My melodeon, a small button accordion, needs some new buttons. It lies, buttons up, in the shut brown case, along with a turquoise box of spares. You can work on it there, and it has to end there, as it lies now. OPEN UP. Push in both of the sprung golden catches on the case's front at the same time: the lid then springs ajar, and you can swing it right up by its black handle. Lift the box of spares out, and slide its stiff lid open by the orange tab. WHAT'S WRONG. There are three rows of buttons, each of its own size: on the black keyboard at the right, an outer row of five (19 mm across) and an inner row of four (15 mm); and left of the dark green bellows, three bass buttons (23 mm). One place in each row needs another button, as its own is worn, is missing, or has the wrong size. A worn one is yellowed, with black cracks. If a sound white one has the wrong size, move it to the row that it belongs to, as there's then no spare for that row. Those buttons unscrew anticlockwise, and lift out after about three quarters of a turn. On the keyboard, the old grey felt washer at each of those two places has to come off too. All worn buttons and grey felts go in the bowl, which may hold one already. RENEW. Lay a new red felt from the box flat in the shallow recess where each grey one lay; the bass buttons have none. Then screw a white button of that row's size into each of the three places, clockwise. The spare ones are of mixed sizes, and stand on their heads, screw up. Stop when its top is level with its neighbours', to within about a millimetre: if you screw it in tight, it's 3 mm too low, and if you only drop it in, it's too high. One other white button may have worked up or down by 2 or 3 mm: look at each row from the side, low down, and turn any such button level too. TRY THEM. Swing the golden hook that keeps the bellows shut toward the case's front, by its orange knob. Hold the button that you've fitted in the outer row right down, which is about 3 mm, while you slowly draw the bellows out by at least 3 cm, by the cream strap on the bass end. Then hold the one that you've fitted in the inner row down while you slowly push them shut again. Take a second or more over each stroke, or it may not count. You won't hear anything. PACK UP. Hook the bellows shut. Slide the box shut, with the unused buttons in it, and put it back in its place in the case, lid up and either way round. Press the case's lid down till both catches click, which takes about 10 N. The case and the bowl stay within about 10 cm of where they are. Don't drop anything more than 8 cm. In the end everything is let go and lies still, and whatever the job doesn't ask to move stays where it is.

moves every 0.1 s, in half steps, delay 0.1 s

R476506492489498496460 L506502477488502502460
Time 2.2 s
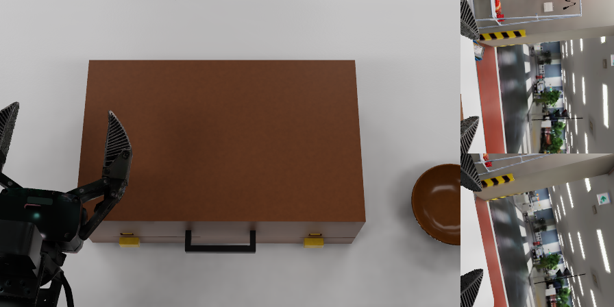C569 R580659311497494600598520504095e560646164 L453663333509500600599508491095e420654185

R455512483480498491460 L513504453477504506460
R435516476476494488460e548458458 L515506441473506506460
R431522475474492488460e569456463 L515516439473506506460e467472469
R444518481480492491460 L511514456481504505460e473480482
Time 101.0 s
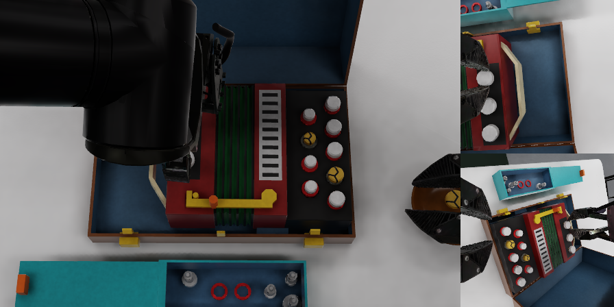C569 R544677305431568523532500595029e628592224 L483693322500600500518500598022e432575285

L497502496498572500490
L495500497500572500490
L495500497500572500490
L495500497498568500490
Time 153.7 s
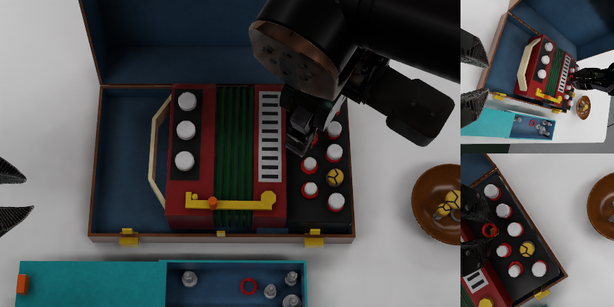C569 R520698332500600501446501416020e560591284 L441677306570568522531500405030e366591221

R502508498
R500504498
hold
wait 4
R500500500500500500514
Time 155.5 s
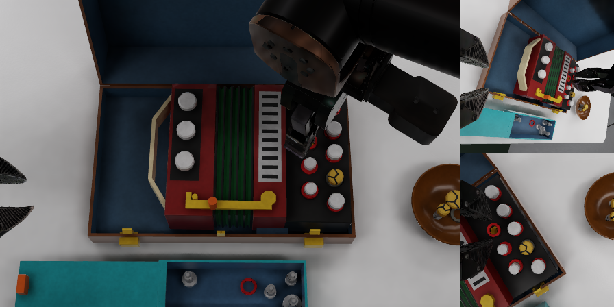C569 R520695331500600500446500416026e560590284 L441677306570568522531500405030e366591221

R498490502
hold
hold
R499484496501494516500 L525502492502504510487
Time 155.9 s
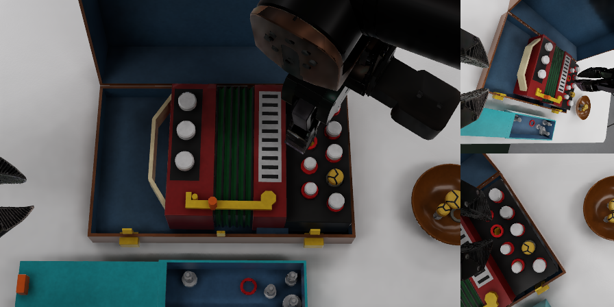C569 R520693331500600500446500416026e564588283 L441677306570568522531500405030e366592221

R501470494501488530500 L552504484505510519487
R508464497503490532500 L578496479507516521490
R500468490503490530500 L578498481508516523500
R500476490502490524500 L568496485507516519500
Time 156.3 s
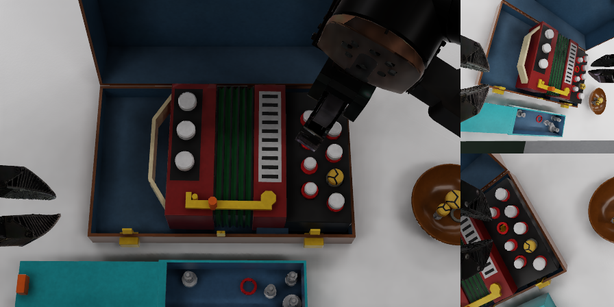C569 R520688330479598501453490412026e578585280 L452679302558579520523507403018e368597225

R505476491501492522500 L570498483505516517500
R502476489502490524500 L570504483503516520500
R507478491503492522500 L572500482505516517500
R506480487504492524500 L570502483505516517500
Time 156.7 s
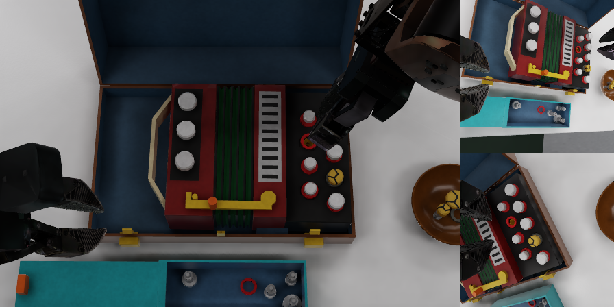C569 R521684329465594500460485410026e590585275 L462680299549585517513511402018e372607234

R506478487504492526500 L573506478501518520500
R510482486503494522500 L570506479501518518500
R508484485503494522500 L568506481503518518500
R505480483504492526500 L568512481501520522500
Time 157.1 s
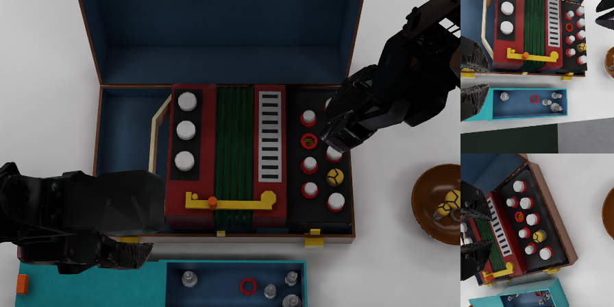C569 R522679327449586501468482407026e600586268 L475682295538592513501514401018e384617249

R508484485504494524500 L566510479501520518500
R510486484504494524500 L560512484501518520500
R507482481506492525500 L562518484500518522500
R510486484505494521500 L560516484499518518500
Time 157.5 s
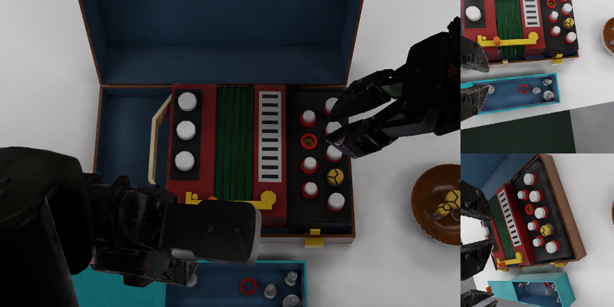C569 R523674324433574501477481404026e609589260 L490686290524597508484512402018e404617268

R507484483504494524500 L555520487499516520500
R507482483506494525500 L556526485498518523500
R514486488505496521500 L552518498501516520500
R512484486506496525500 L544532499499516520500
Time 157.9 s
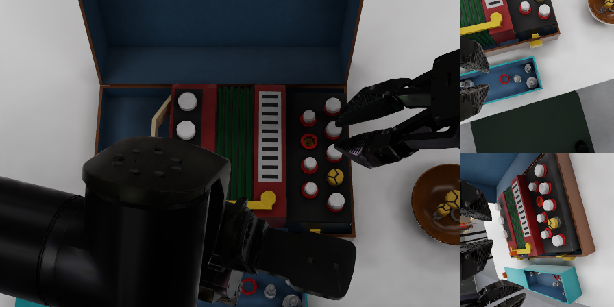C569 R524671320422562500485482403026e614592253 L501690287512599504471507405018e424611280

R512480484509496529500 L541550491496518523500
R516492485505498519500 L528540496497514517500
R514490486508498523500 L511520502499506508500
R513478482511496533500 L503508506501502504500
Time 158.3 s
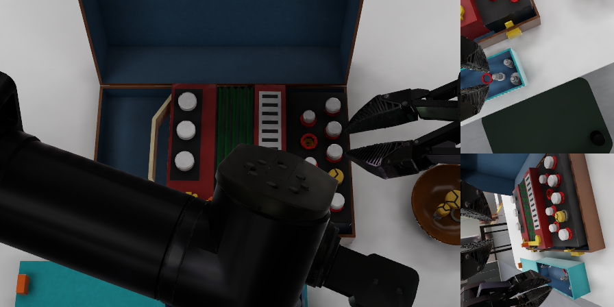C569 R526667318412548501490485402026e617596249 L507697285501600500462501408018e438606284

R522486474510496535500 L504504499500546502500e507422517
R521486476511496533500 L502500502500588502500e498378523
R514496488505500519500 L484496513505558505500
R510498488504500515500e498528488 L482500511505550503500
